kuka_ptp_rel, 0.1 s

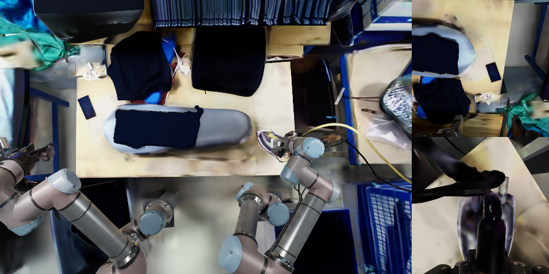R joints 53 -118 125 -97 -79 -88, 343 -334 234, 13 15 -98, -78 63 -1, 31. L joints 121 -99 71 -86 -103 29, 374 607 577, 47 0 -88, 2 100 1, 62. Camera 297 28 1543, 7 -1 -100, -6 -100 0

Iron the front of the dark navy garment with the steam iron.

R: PTP_REL {A1 -2.72, A2 -1.90, A3 2.29, A4 0.15, A5 0.06, A6 -2.03}
R: GRIP(0.2)
L: GRIP(61.6)
